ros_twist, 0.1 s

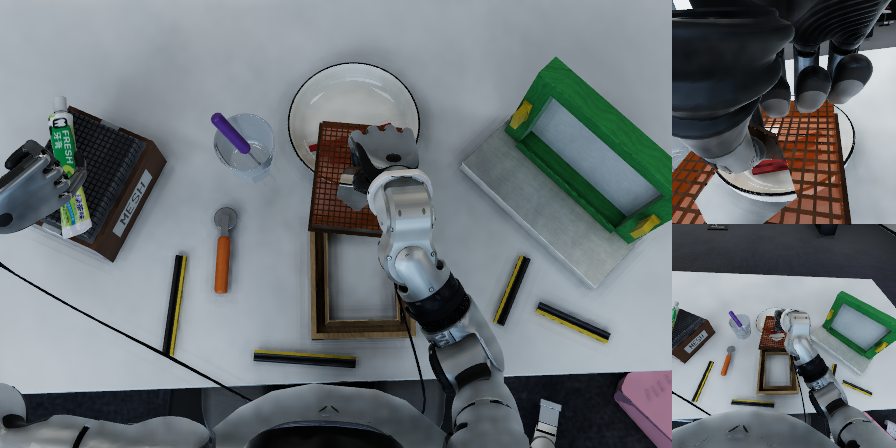R 351 -20 101, -2 37 -93, -100 -8 -1, 3, tips 9 -83 131, 6 -100 131, 13 -74 87, 27 -78 83, 40 -81 75. L 326 339 169, 79 18 -59, 25 -97 3, 55, tips -9 62 136, -10 132 133, 5 79 82, 19 82 79, 34 82 75. Camera 61 -6 947, 25 1 -97, 4 -100 0

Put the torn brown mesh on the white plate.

right_twist: {linear: {x: 0.095, y: 0.004, z: -0.010}, angular: {x: 0.02, y: 0.03, z: -0.15}}
right_gripper: {position: 0.000}
right_thumb: {thumb_x: 0.000, thumb_y: 0.000, thumb_z: 0.000}
right_index: {index_x: 0.000, index_y: 0.000, index_z: 0.000}
right_middle: {middle_x: 0.000, middle_y: 0.000, middle_z: 0.000}
right_ring: {ring_x: 0.000, ring_y: 0.000, ring_z: 0.000}
right_little: {little_x: 0.000, little_y: 0.000, little_z: 0.000}
left_twist: {linear: {x: 0.000, y: 0.000, z: 0.000}, angular: {x: 0.00, y: 0.00, z: 0.00}}
left_gripper: {position: 0.058}
left_thumb: {thumb_x: 0.000, thumb_y: 0.000, thumb_z: 0.000}
left_index: {index_x: 0.000, index_y: 0.000, index_z: 0.000}
left_middle: {middle_x: 0.000, middle_y: 0.000, middle_z: 0.000}
left_ring: {ring_x: 0.000, ring_y: 0.000, ring_z: 0.000}
left_little: {little_x: 0.000, little_y: 0.000, little_z: 0.000}
